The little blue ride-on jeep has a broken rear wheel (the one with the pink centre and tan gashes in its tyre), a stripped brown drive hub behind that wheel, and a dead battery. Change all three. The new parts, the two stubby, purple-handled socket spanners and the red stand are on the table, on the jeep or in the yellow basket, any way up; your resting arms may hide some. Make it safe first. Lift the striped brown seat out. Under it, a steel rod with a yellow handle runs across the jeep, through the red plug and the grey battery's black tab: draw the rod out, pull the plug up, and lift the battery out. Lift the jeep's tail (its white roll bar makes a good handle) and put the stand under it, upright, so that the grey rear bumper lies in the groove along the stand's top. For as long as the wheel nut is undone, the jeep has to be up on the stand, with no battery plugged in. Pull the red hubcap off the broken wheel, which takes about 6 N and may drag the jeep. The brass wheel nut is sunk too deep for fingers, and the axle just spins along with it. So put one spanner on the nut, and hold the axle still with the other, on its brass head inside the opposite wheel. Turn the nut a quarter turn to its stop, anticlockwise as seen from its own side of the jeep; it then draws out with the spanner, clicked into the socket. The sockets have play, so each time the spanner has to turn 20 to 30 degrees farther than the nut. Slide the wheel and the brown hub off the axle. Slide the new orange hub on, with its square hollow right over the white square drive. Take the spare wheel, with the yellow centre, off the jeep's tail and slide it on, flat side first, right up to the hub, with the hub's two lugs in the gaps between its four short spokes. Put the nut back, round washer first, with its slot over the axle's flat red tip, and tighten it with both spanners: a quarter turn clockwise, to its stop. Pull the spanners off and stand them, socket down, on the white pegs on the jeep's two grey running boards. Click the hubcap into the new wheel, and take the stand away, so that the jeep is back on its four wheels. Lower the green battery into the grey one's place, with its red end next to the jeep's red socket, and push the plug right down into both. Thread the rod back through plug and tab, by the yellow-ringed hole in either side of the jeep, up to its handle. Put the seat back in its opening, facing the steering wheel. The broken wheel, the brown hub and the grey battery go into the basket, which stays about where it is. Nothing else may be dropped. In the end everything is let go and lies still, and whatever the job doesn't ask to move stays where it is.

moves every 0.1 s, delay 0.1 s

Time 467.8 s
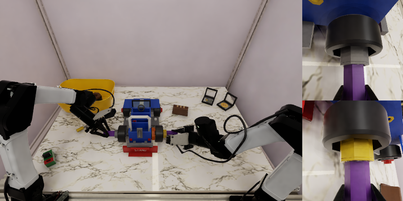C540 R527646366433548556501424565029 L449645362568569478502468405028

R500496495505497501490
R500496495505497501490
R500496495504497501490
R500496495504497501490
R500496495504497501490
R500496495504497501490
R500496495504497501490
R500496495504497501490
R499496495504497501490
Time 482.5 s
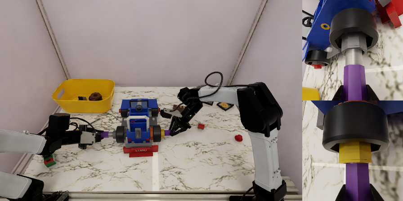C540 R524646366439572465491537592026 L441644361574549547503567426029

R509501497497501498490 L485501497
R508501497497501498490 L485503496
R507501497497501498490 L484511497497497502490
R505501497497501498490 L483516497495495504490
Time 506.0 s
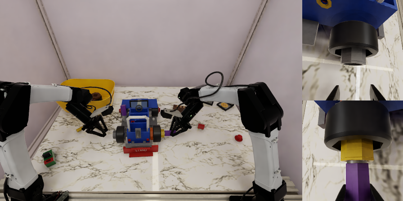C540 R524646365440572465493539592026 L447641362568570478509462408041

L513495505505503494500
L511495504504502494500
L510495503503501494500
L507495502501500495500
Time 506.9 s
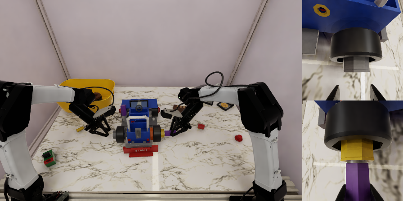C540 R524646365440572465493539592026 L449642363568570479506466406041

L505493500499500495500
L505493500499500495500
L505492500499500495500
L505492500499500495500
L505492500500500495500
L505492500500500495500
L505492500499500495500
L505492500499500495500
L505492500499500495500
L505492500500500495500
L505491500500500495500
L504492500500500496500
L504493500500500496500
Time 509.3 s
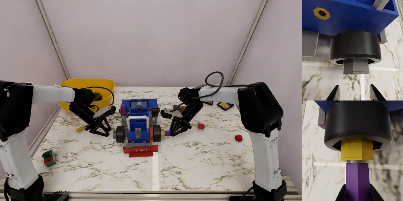C540 R524646365440572465493539592026 L450642362570568479505465406041

L502495501
L501496501
L501496502
L500497502
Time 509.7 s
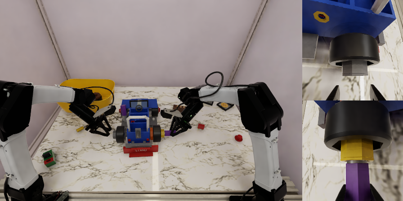C540 R524646365440572465493539592026 L450641362571567478505465407041

L500497502
L505501500501500499516
L509505499501500499516
L510506498501500499511
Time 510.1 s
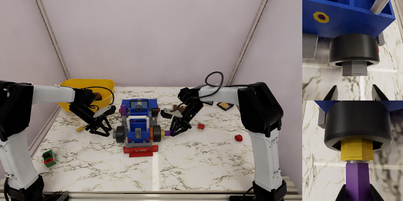C540 R524646365440572465493539592026 L451642362571567478504465407057

L510507498
L508506500
L507506500
L505505500
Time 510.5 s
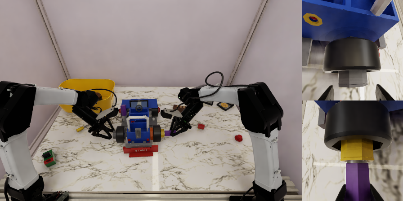C540 R524646365440572465493539592026 L454644361571566478504465407057

L505505500
L506505501
L506505500
L505505500
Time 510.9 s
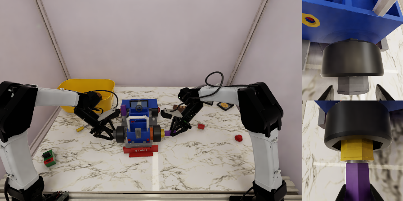C540 R524646365440572465493539592026 L455645361571566478504465406057

L503505500
L501504501
L501503501
L500502500
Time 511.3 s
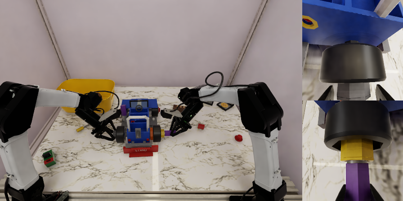C540 R524646365440572465493539592026 L456645361572566479504465406057

L500502500
L500502500
L500502500
L500502500
L500502500
L500502500
L500502500
hold
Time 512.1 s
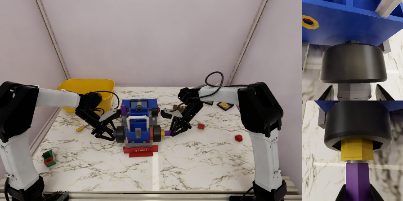C540 R524646365440572465493539592026 L456646361572566479504465406057

hold
hold
L500500499499500500460
L500500499499500500460
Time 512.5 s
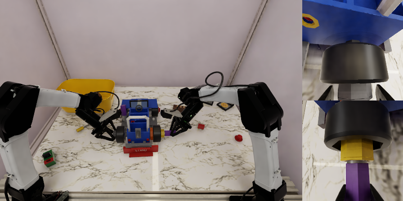C540 R524646365440572465493539592026 L456646361572566479504465406043

L500500499499500500460
L500500499499500500460
L500500499499500500460
L500500499499500500460
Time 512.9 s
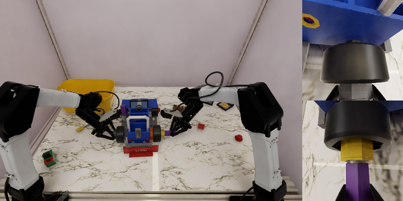C540 R525646365440572465493539592026 L456646361572566479504465406042

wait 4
R503500500
R506499500
R509499500500501500490
R511498500
R513497500501501500490
R514496500501501499490
R517496501
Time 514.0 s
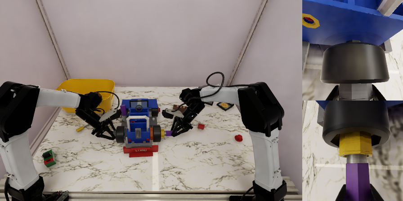C540 R526647365439570464494541591026 L456646361572566479504465406042

R520495501503500498490
R522495501503500498490
R521494501504500498490
R519493501505499498490
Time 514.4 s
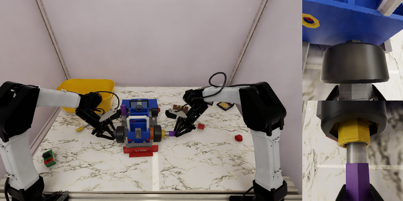C540 R531648365438570464496543590026 L456646361572566479504465406042

R514492500505499498490
R512490500505498499490
R511488500505498500490
R512487500505498500490
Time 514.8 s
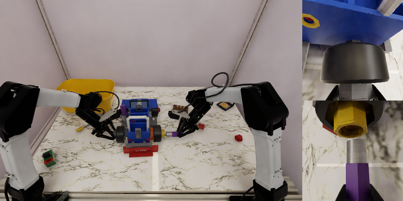C540 R534649366439571464496542590026 L456646361572566479504465406042

R511488500504498500490
R509487499504498500490
R508488499504498500490
R506488499504499500490
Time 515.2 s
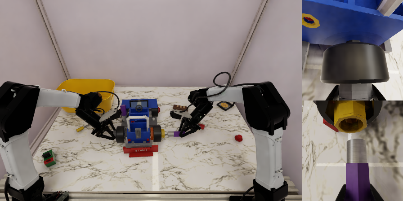C540 R536649366439571464496542590026 L456646361572566479504465406042

R506488500504499500490
R505488499504499500490
R504488500504499500490
R504488500504499500490
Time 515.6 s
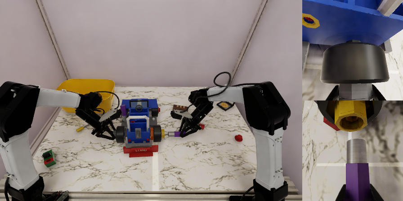C540 R536649366439571464496543590026 L456646361572566479504465406042

R504488500504499500490
R504488500504499500490
R504488500504499500490
R503489500504499500490
R502493500
R502499499
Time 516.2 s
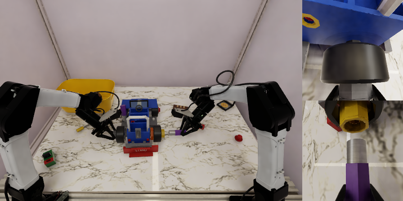C540 R537645366439572467496539592026 L456646361572566479504465406042

R501502499
R501503499
R501502499
R500502500
R500502500
R500502500
hold
R500502500
R500502500
R504497495495506498490
R508492490491513497490
R511487486486519495490
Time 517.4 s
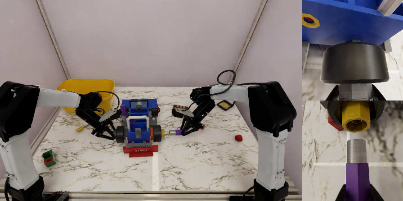C540 R538645365440572466497540591026 L456646361572566479504465406042

R511480487485524495490
R508477490484525495490
R507478488482526495490
R505478489481526496490
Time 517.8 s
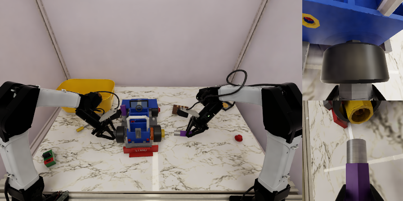C540 R543640360438572470519551584026 L456646361572566479504465406042

R504477488479526496490
R502474490478526497490
R499472491478526497490
R496471493477526498490
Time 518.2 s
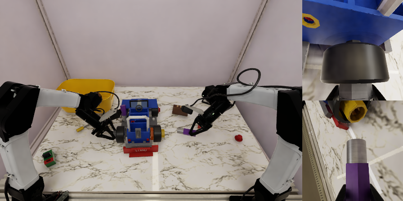C540 R545633357436572474540561569026 L456646361572566479504465406042

R493470495476526498490
R488470500475525498490
R483468507475524498490
R477468514476523498490
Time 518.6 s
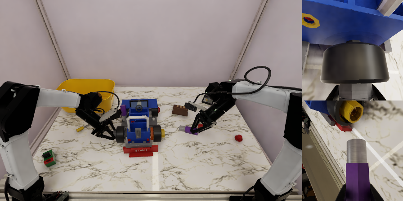C540 R545626355434571475557569544026 L456646361572566479505465406042

R473471517475523498490
R470482516472521498490
R468489517471521497490
R469493519471521497490
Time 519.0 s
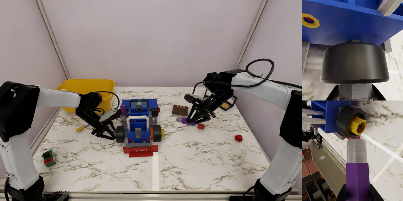C540 R540619360432569475566573518026 L456646361572566479505465406042

R468493520472521497490
R468494521473521497490
R467496521473521497490
R467499521473520497490
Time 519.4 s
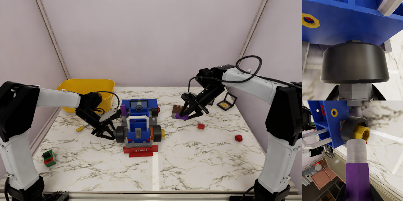C540 R533617366431567474571570489026 L456646361572566479505465406042

R468500522472520497490
R468502522472520497490
R468503521472520497490
R468505520473520497490
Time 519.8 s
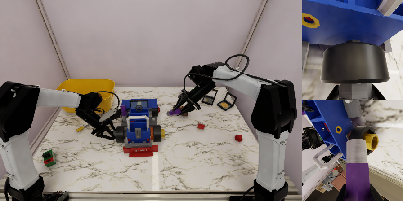C540 R526618373429565473570560462026 L456646361572566479505465406042

R468505519473520497490
R468506520473519497490
R468507521473519497490
R468508522473519497490
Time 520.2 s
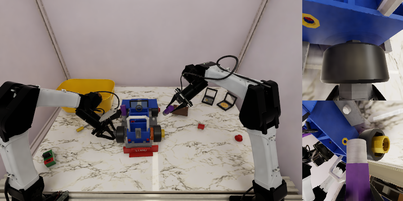C540 R520619378427563472564548440026 L456646361572566479505465406042

R469510519472519497490
R470510517472519497490
R471510515472518497490
R476508511478513498490
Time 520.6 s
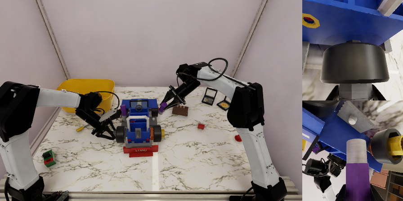C540 R514621385425561473554530421026 L456646361572566479505465406042

R478508509480511499490
R480508506482510499490
R481507505483509499490
R481508504485507499490
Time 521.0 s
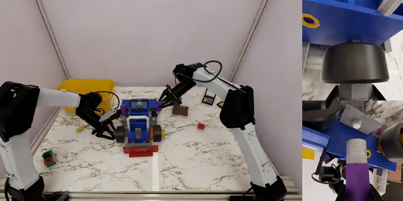C540 R510623389424559473543515411026 L456646361572566479505465406042

R482509503487506500490
R484510501488505500490
R487512498489503501490
R487513498492502501490
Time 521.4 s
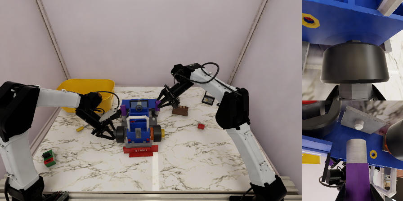C540 R508624391424558473538507408026 L456646361572566479505465406042

R487512498494501502490
R488511498495500502490
R488510498496500502490
R488507498497500503490
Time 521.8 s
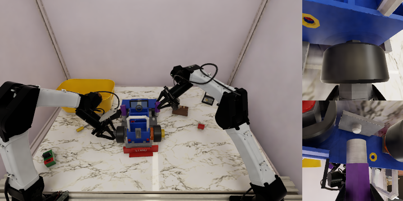C540 R508626391424558472538504407026 L456646361572566479505465406042

R488507498497500503490
R488506498497500503490
R488500499498500503490
R488499499498499503490
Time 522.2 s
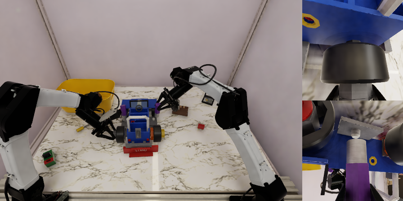C540 R508628391424558471537503407026 L456646361572566479505465406042

R488498498498499503490
R488499498498499503490
R489503497497499503490
R489504496497499502490
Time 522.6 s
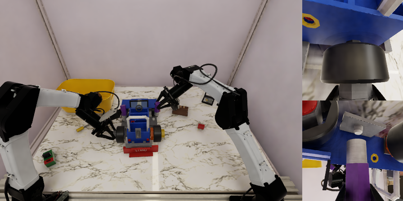C540 R507626391423558472537505407026 L456646361572566479505465406042

R489505496497499502490
R489505497497499502490
R489505497497499502490
R489505497497499502490
R490505497497499502490
R489504497497499502490
R490504497497500502490
R492503498497500502490
R493503499497500502490
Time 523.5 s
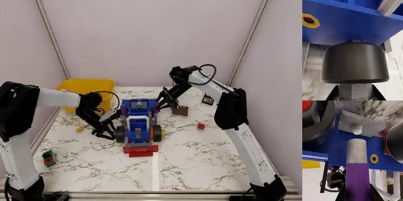C540 R506627390424558471538504407026 L456646361572566479505465406042

R493503499498500502490
R493503500
R493503499
R493503500
R493503499
R494503500
R494503500
R493503499
R493503499
R493503499
R493503499
R494503500
R494503500
R494503499
R493503499
R493503499
R492507498
R490511497498499501490
R490513497498498501490
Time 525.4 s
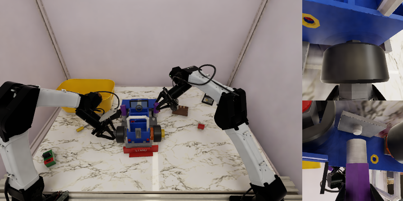C540 R506628390424558471538503407026 L456646361572566479505465406042

R489510498
R491510499
R492512500
R493514500
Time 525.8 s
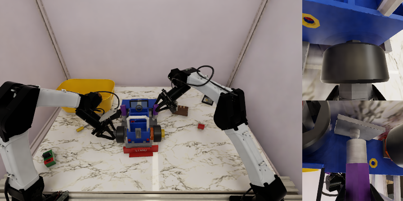C540 R505629389424558470539502408026 L456646361572566479505465406042

R493514499
R493512499
R493510499
R494511499
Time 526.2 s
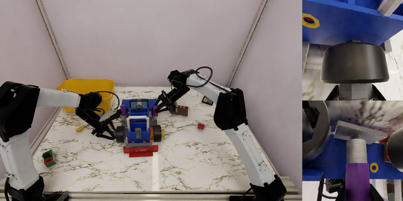C540 R505632389424556469539502408026 L456646361572566479505465406042

R495510499
R497507500
R498504501
R498504501
